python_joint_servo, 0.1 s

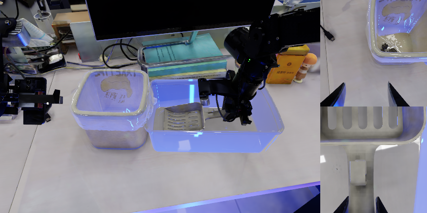R joints 14 109 79 -51 -9 -67, 368 -178 54, 8 19 -98, 99 -14 5, 21. L joints -31 57 62 -53 -17 -16, 261 209 238, 67 -8 -74, -12 -99 0, 45. Camera 4 18 473, 70 -4 -71, -8 -100 -2
right.servo_j([0.250, 1.907, 1.386, -0.884, -0.162, -1.163])
right.gripper.move(0.021)
left.servo_j([-0.542, 0.987, 1.074, -0.917, -0.295, -0.281])
left.gripper.move(0.045)

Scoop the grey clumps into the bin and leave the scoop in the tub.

right.servo_j([0.251, 1.918, 1.385, -0.906, -0.162, -1.162])
right.gripper.move(0.000)
